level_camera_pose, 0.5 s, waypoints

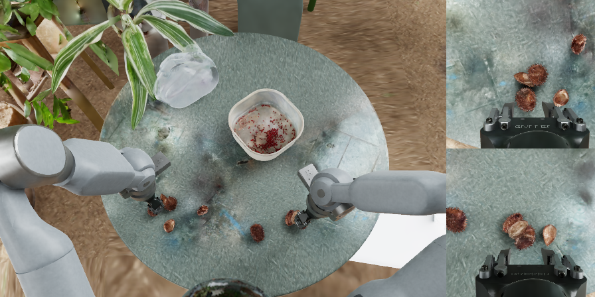R 226 1177 288, 0 100 1, 89 0 46, 50. L -219 1187 338, 0 100 0, 68 0 -73, 47. Camera 1242, -1 92 40, 100 1 0
R556794322500600501589500546050 L445797334500600500568500427047

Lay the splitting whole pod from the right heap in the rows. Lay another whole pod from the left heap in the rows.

R556802323500600500590500543050 L445803335500600500569500428050
